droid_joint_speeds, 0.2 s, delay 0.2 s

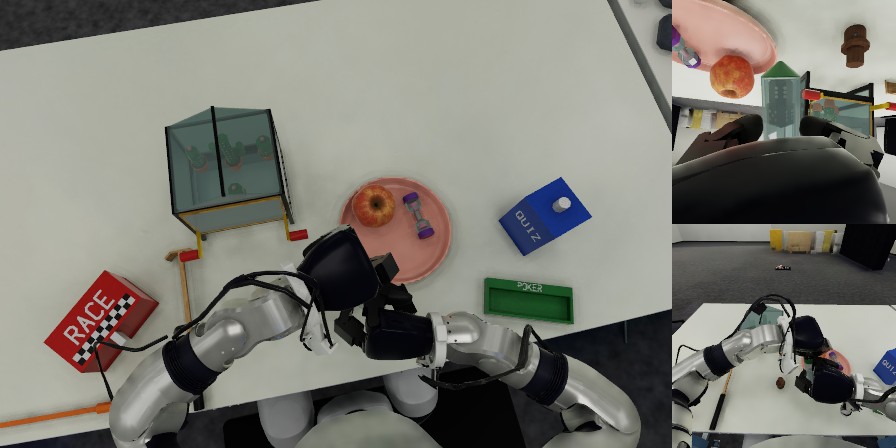R joints -12 -59 41 -33 -101 -14 -26, 268 -46 132, 83 19 -53, -27 96 -7, 33, tips -20 63 131, -20 101 125, -47 35 52. L joints -54 36 -51 -11 33 -16 -19, 294 -37 183, 27 -20 -94, -3 -98 20, 18, tips 20 73 130, 16 93 128, 49 36 55. Camera 181 6 755, 30 -5 -95, -18 -98 0

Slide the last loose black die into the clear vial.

[0.00, 0.00, 0.00, 0.00, 0.00, 0.00, 0.00, 1.00, 0.000, 0.000, 0.000, 0.000, 0.000, 0.000, 0.000, 0.000, 0.000, 0.01, -0.01, 0.00, 0.00, 0.02, 0.00, 0.02, 0.72, 0.000, 0.000, 0.000, 0.000, 0.000, 0.000, 0.000, 0.000, 0.000]
